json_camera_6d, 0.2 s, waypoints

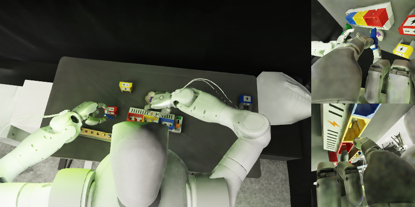R -17 50 1134, -33 48 81, 80 60 -4, 24, tips -50 -74 198, -47 -105 197, -29 -73 101, -9 -77 96, 10 -85 87. L -231 56 1056, 57 31 76, -8 -90 43, 9, tips -40 88 190, -42 105 191, -23 80 98, -2 81 92, 15 86 84. Camera 1199, 1 -35 -94
{"right": {"position": [-0.017, 0.050, 1.134], "rotation": [0.508, -0.634, 0.583, 0.796, 0.605, -0.036], "gripper": 0.024, "thumb": [-0.050, -0.074, 0.198], "index": [-0.047, -0.105, 0.197], "middle": [-0.029, -0.073, 0.101], "ring": [-0.009, -0.077, 0.096], "little": [0.010, -0.085, 0.087]}, "left": {"position": [-0.231, 0.056, 1.056], "rotation": [-0.818, 0.309, 0.485, -0.085, -0.899, 0.430], "gripper": 0.009, "thumb": [-0.040, 0.088, 0.190], "index": [-0.042, 0.105, 0.191], "middle": [-0.023, 0.080, 0.098], "ring": [-0.002, 0.081, 0.092], "little": [0.015, 0.086, 0.084]}}

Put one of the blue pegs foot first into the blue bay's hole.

{"right": {"position": [-0.015, 0.040, 1.132], "rotation": [0.553, -0.400, 0.731, 0.687, 0.716, -0.128], "gripper": 0.026, "thumb": [-0.050, -0.074, 0.198], "index": [-0.047, -0.104, 0.196], "middle": [-0.029, -0.073, 0.101], "ring": [-0.009, -0.077, 0.096], "little": [0.010, -0.085, 0.087]}, "left": {"position": [-0.188, 0.039, 1.070], "rotation": [-0.628, 0.479, 0.613, -0.156, -0.850, 0.504], "gripper": 0.000, "thumb": [-0.040, 0.088, 0.191], "index": [-0.042, 0.105, 0.191], "middle": [-0.023, 0.080, 0.098], "ring": [-0.002, 0.081, 0.092], "little": [0.015, 0.086, 0.084]}}
